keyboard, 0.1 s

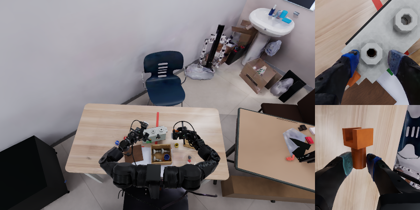R 161 1209 549, -36 76 54, -11 -61 79, 17. L -86 1187 520, 31 82 49, 84 0 -54, 39. Camera 1321, 0 84 54, 100 -1 0

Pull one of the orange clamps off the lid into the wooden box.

R> a14 f1 s20 k5 e2 x17 L> a3 r6 s2 i1 e1 j1
